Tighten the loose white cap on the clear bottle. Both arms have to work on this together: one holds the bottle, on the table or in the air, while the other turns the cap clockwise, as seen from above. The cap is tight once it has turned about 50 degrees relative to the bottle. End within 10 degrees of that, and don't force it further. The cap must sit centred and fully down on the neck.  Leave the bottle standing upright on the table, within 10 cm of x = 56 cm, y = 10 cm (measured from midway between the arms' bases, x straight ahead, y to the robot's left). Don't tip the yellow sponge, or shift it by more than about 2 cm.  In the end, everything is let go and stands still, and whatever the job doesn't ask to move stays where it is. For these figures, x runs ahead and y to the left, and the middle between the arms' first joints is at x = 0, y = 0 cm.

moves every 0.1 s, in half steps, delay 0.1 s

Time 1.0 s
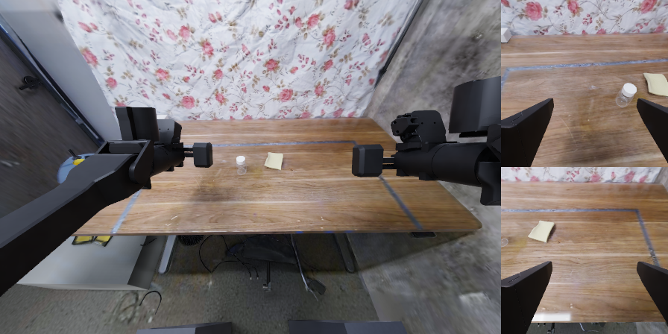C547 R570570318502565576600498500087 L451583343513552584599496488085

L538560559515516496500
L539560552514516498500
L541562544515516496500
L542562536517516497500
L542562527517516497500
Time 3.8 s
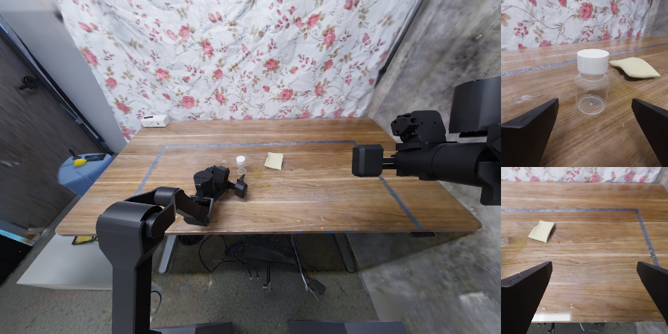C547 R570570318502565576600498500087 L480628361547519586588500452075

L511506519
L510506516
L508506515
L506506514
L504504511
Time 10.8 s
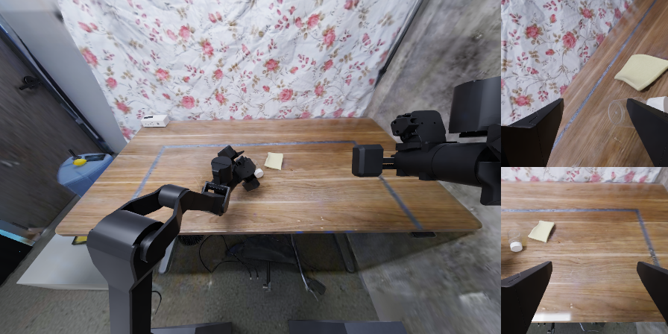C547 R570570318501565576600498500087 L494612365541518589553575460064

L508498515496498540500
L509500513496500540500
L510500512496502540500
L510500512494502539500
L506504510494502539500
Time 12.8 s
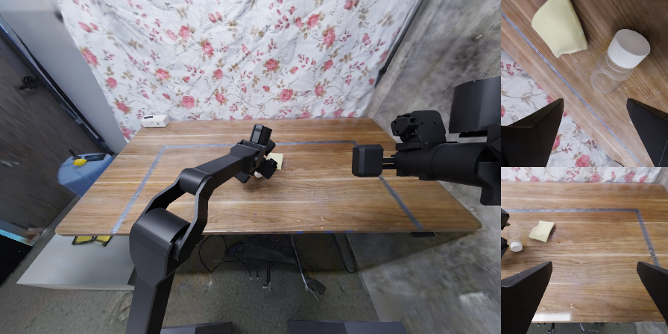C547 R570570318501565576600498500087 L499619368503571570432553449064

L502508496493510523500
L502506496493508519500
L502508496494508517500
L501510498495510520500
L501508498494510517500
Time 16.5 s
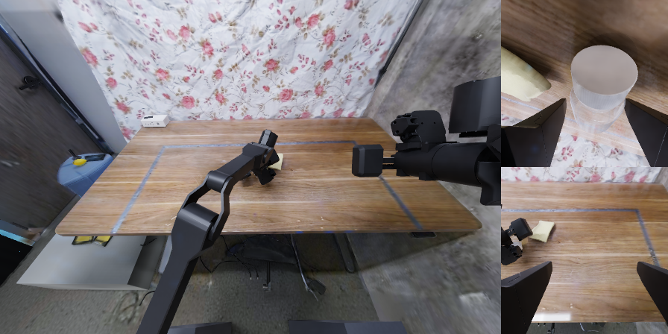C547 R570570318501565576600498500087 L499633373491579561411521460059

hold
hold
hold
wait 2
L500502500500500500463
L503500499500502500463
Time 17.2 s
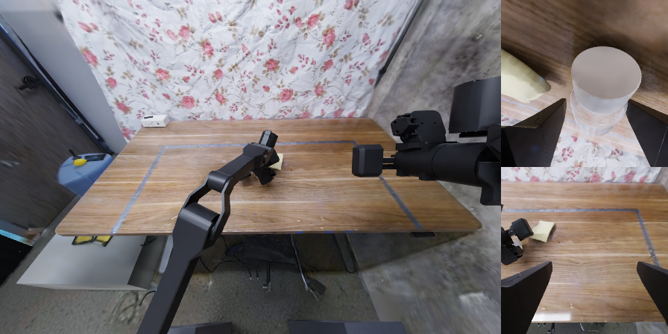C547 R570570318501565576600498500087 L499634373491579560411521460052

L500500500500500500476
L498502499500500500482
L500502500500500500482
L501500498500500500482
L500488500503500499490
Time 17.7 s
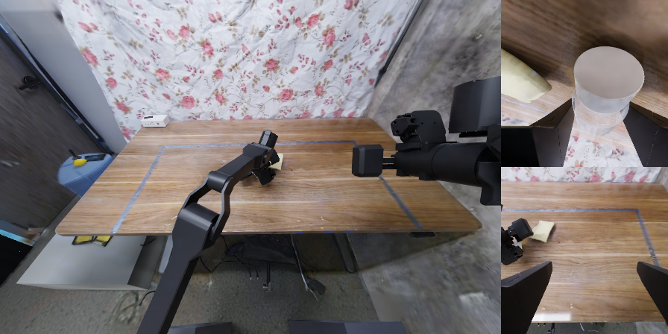C547 R570570318501565576600498500087 L500634373492579561410521461041

L500476500505500498490
L500470500508500497490
L501466503511500496490
L502468501511500496490
L500468500511500496490
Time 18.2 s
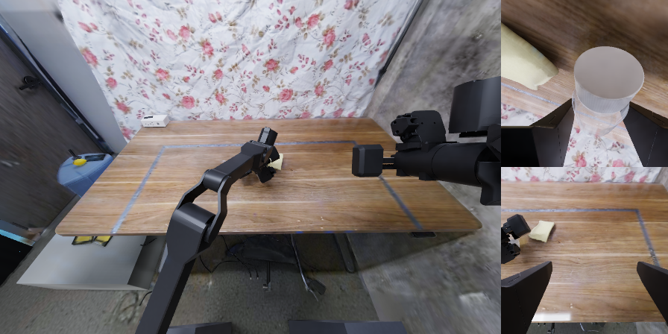C547 R570570318501565576600498500087 L499628374493576565411525461041

L500476500506500496490
L499478502508500497490
L500470500512500497490
L502468501514500494490
L502466501514500494490
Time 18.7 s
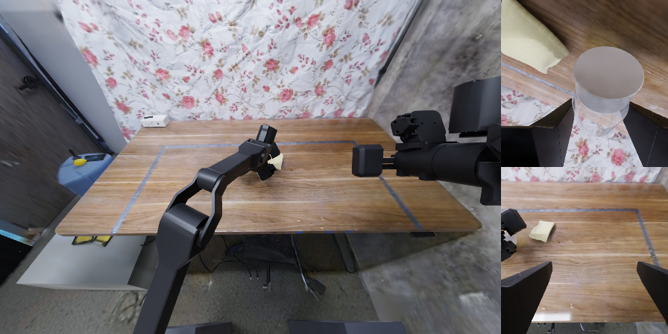C547 R570570318501565576600498500087 L500621374496569572412531464041

L502468501514500494490
L499474502511500496490
L500486500505500498490
L500496500
hold
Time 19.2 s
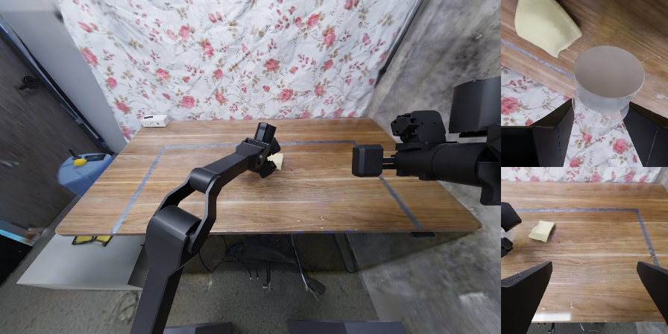C547 R570570318501565576600498500087 L500616374498564576413537467041

hold
L498500499500494487490
L497502501500486473490
L496502503500482464490
L494500504498482463490
L495502502497482465490
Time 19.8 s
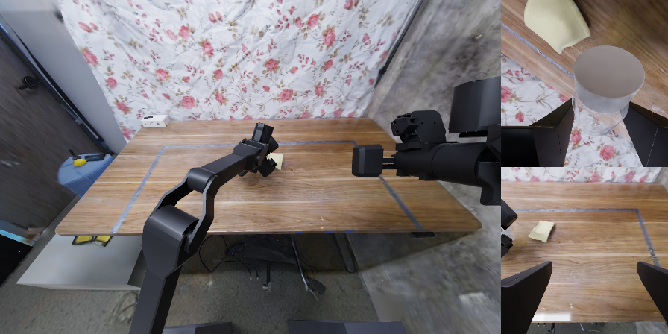C547 R570570318501565576600498500087 L499617375502565576426553457041

L496502503497482465490
L496504503497482465490
L496504503497482465490
L496502500497482465490
L496504500497482465490
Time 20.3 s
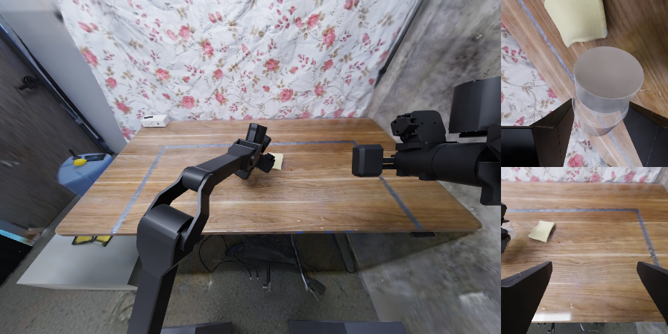C547 R570570318501565576600498500087 L498618375508565575450568446041

L496502500495482464490
L496504500494484466490
L496502500494484466490
L496504500494482466490
L496506498492482465490
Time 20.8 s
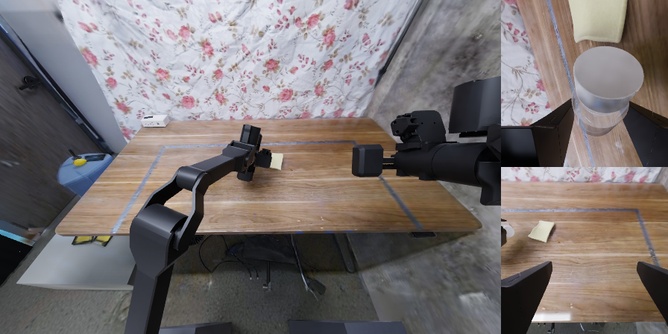C547 R570570318501565576600498500087 L497619375514565575481576438041

L496504500493482463490
L496504500492484465490
L496502500492484465490
L496504498492482465490
L496504498492482465490
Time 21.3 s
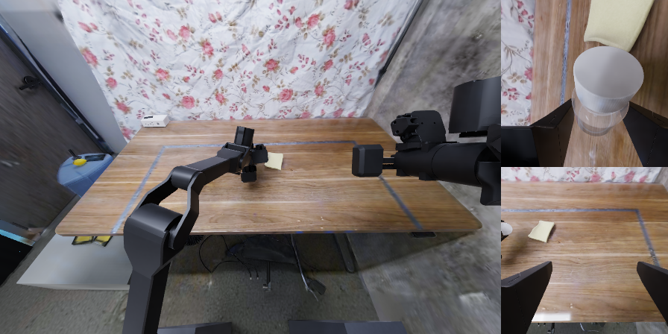C547 R570570318501565576600498500087 L496621375522564574518572433041

L495504497490482466490
L495504497490484466490
L495504497490484466490
L495504497490484466490
L495506497490484466490
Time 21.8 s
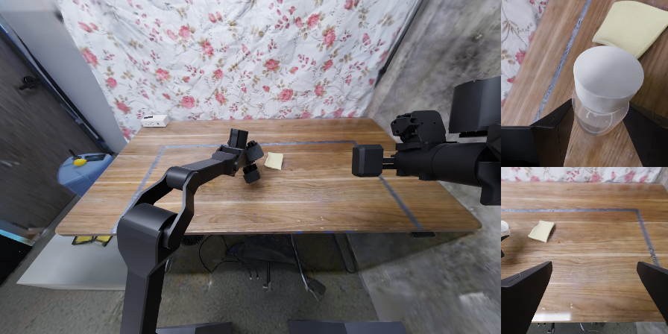C547 R570570318501565576600498500087 L495622374528563573545558432041

L495506497490482466490
L495504496488484465490
L495504496488484465490
L495504496487484467490
L494504495487484467490
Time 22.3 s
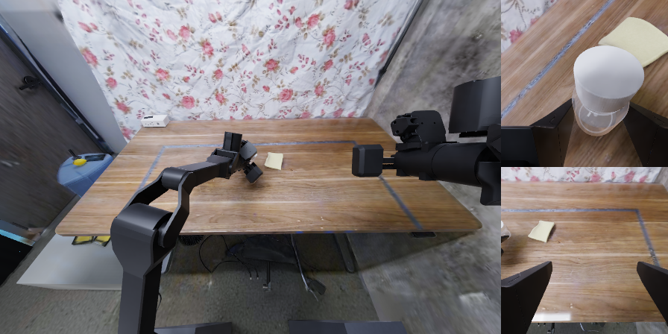C547 R570570318501565576600498500087 L493624373534561572569535437041

L495506493487484467490
L495504496487484467490
L494506495485486466490
L494506495485486466490
L495512497492492480490
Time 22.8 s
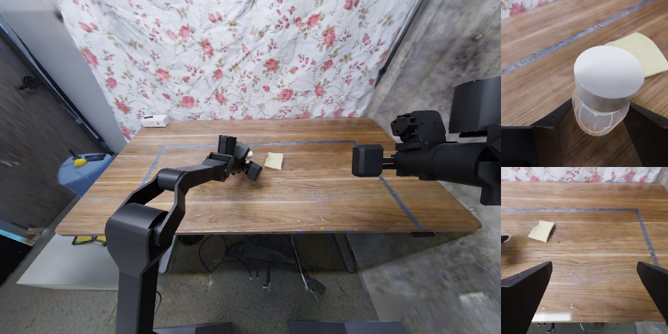C547 R570570318501565576600498500087 L492626372541558570584506446041

L500512500499496493490
L503512499
L501512498
L500510500
L500510500
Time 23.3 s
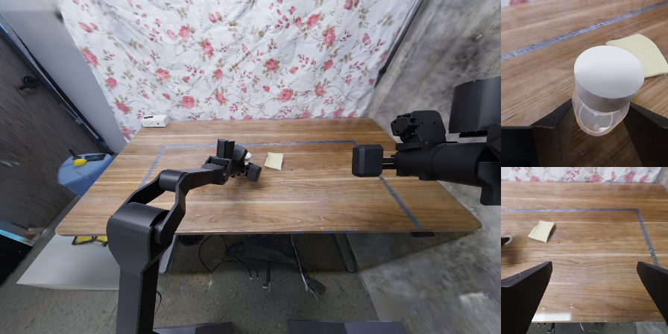C547 R570570318501565576600498500087 L492629372542557570586500449041

L500508500
L500510500
L500508500
L500508500
L500506500
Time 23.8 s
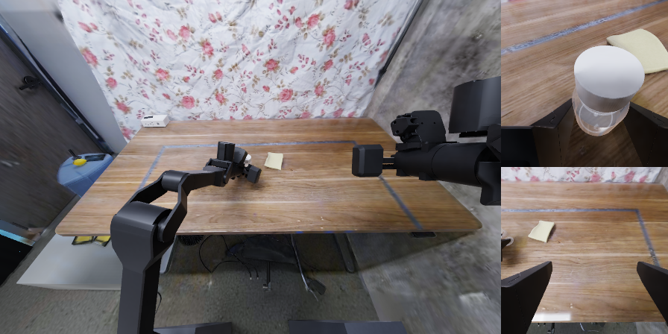C547 R570570318501565576600498500087 L492631371542557571586500449041

L500508500
L500508500
L500510500
L500508500
hold
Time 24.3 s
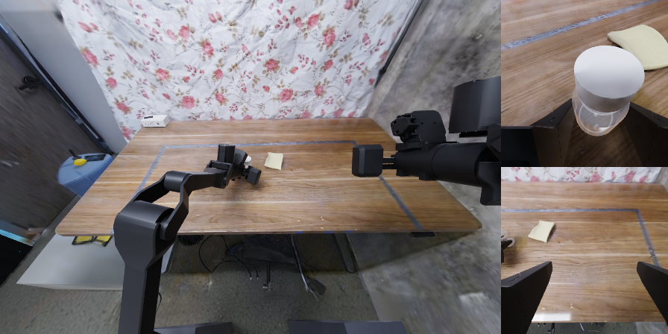C547 R570570318501565576600498500087 L492633372542557571586500449041

hold
hold
hold
L500502500497500501534
L500502500497500501534
L500502500500500500528
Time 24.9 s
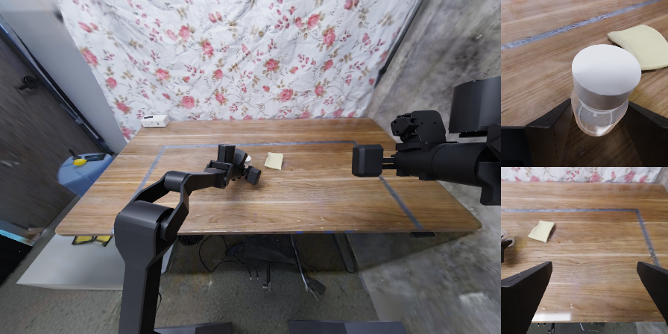C547 R570570318501565576600498500087 L492633371542557570586500449057

L499496502503500499507
hold
hold
hold
hold
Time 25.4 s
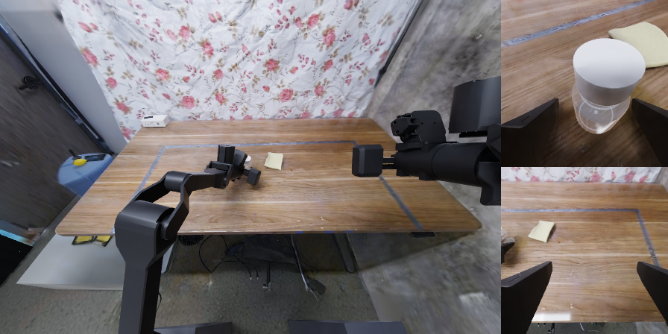C547 R570570318501565576600498500087 L492634371542557570586500449074

hold
L502498501512500493500
L502496501526500484500
L500498500533500478500
L500498500535500479500
L501498498535500479500
L501498498535500479500
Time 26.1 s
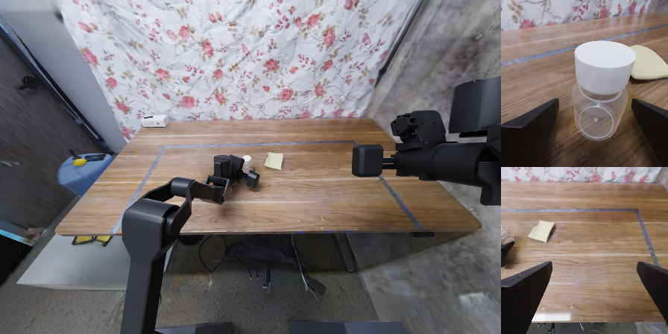C547 R570570318501565576600498500087 L492632372548532581586500449074

L500500500520500487500
L500502500506500496500
hold
hold
hold
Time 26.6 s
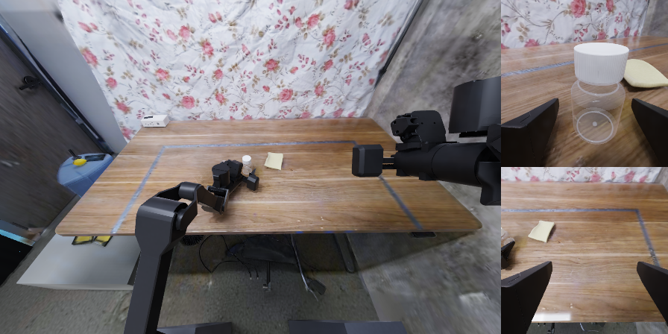C547 R570570318501565576600498500087 L492632372550518585586499449074

hold
L498500499500500500460
L498502499498500499460
L500500500500500500462
L500498500500500500481
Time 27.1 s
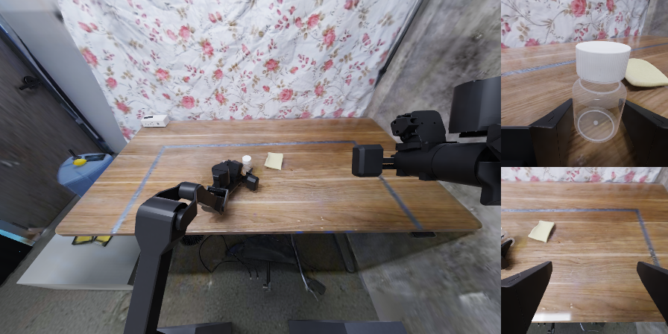C547 R570570318501565576600498500087 L492632372550519585586499449041

L500498500500502500482
L500500500500500500482
L500498500500500500482
L501488498503500504490
L501476498507500508490
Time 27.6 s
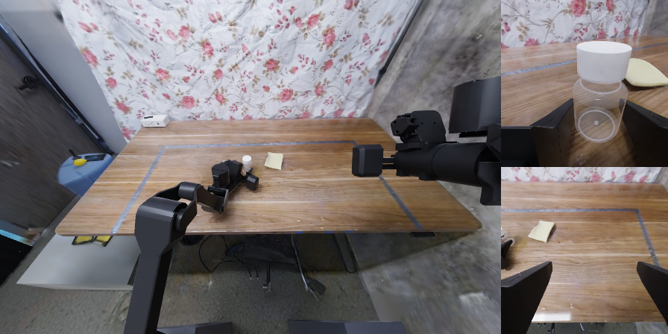C547 R570570318501565576600498500087 L492632372550519584586499449041

L502470496509500509490
L502472496509500509490
L501482498505500504490
L503482495511500510490
L503476490518502518490
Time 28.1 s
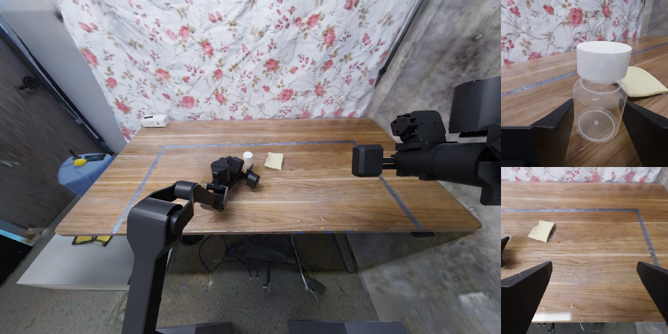C547 R570570318501565576600498500087 L493626372550516585585509449041

L504476491518502518490
L504478491518500518490
L504476487522500519490
L506482487517500515490
L504484487517500515490
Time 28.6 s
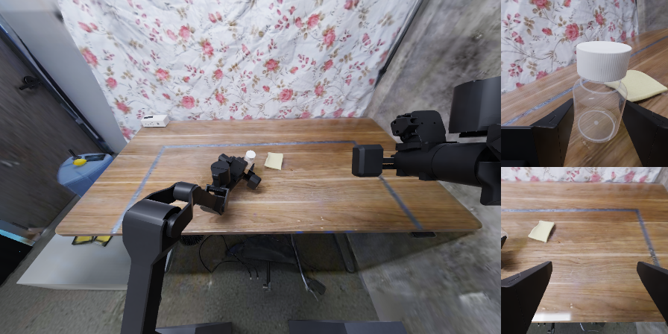C547 R570570318501565576600498500087 L494620369549510587581530451041

L506484483520500519490
L505484485518500518490
L505488489513500511490
L504496493506500505490
L504496493505500507490
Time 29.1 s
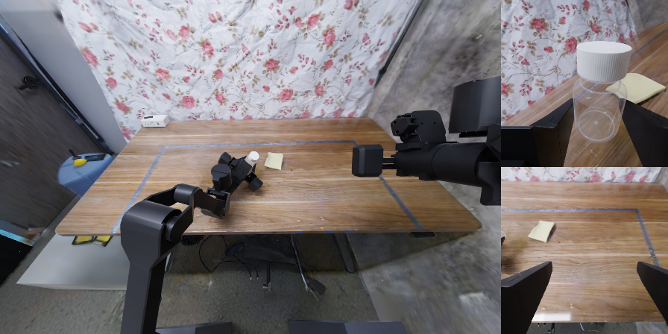C547 R570570318501565576600498500087 L495617366549504587577546455041

L504496493505502507490
L504496493508500506490
L502496492508500506490
L502496492507500508490
L502498492505500507490
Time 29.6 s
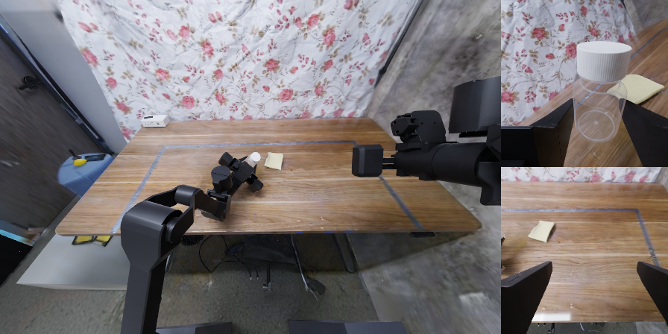C547 R570570318501565576600498500087 L496615365549502587574553457041

L503498495
hold
hold
hold
hold
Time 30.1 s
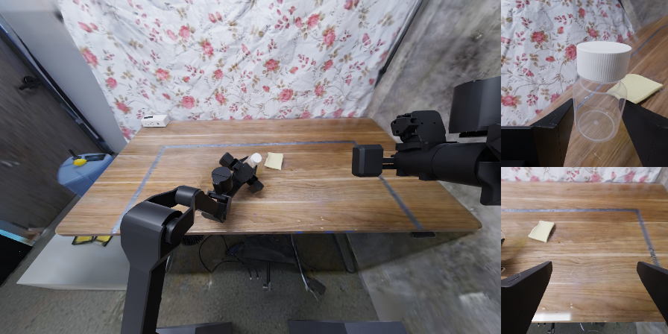C547 R570570318501565576600498500087 L497615364550501587572556458041

R496500505499500502500
R481500520496498507500
R462500537495498515500
R442504554491498522500
R422510569487498527500
R403518575483498530500
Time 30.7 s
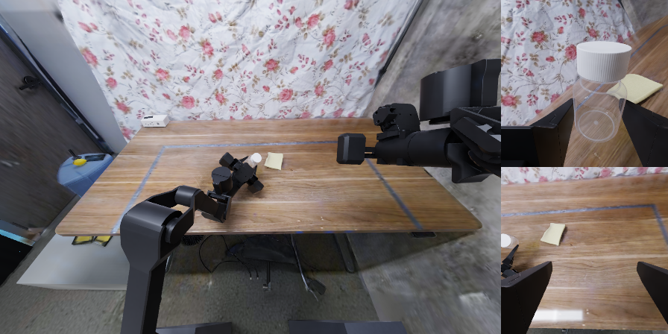C547 R561571327493568573600509501087 L497615364550501587572556458041

R389528577480498532500
R377540574477498533500
R370550566475500532500
R366556555475502528500
R372560544475502524500
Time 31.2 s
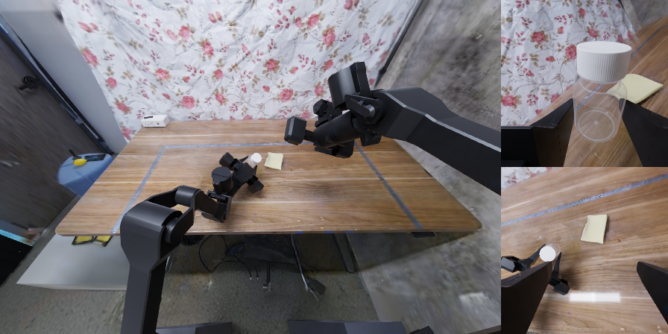C547 R528583346472577557593537495087 L497615364550501587572556458041

R382562532477502520500
R402554519479502516500
R426544511483502512500
R455526505492500507500
R481510502
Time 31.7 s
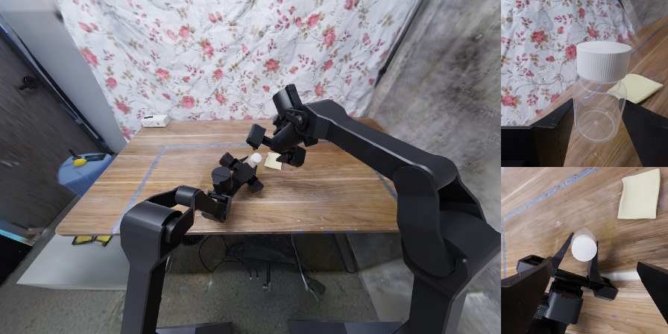C547 R507595350463582545588546487087 L497615364550501587572556458041

hold
hold
hold
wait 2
R496506507500498500474
R490514511501496498474
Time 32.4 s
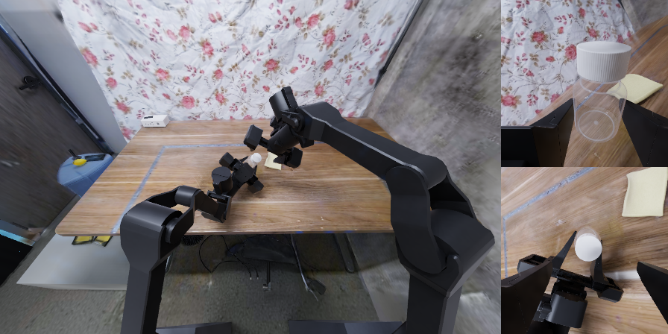C547 R505596351463581544587547488080 L497615364550501587572556458041

R489516513502496496488
R490516511502496496509
R490512511504496497500
R493512510
R494510508501496498500
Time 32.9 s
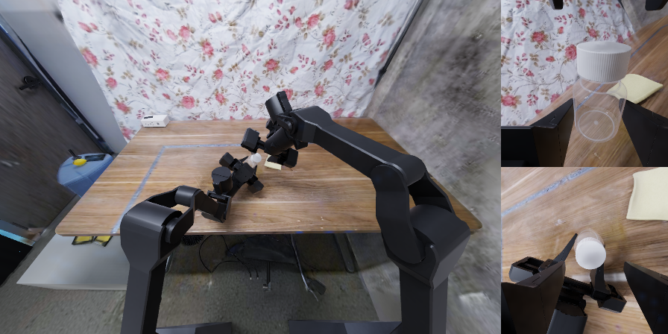C547 R503600353463582544589545491060 L497615364550501587572556458041

R495508506
R495508506501496498500
R496508505
R496508505503498499500
R496508505503496499500
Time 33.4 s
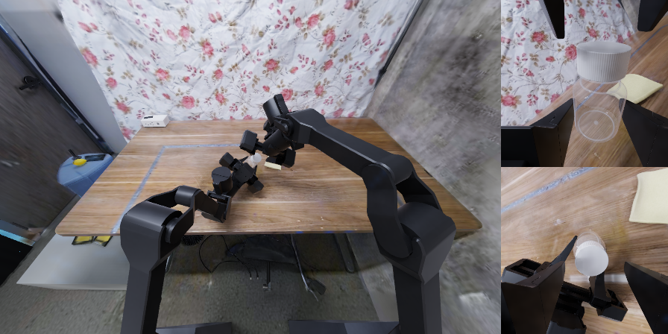C547 R502602355463582544589544494060 L497615364550501587572556458041

R496508505
R496508505501498498500
R496506505
R496506505501498498500
R497506505502498496500
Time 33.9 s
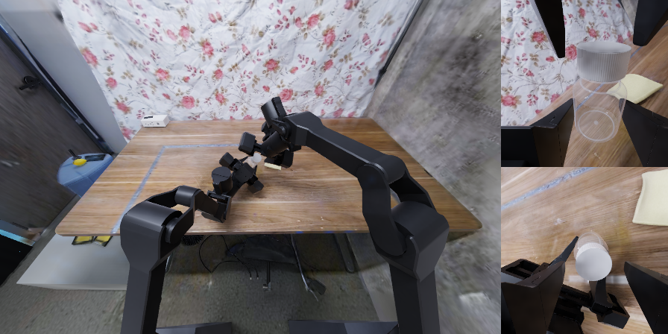C547 R501604356462581544590544496060 L497615364550501587572556458041

R496506505
R496506503501496498500
R497506505
R498506504
hold
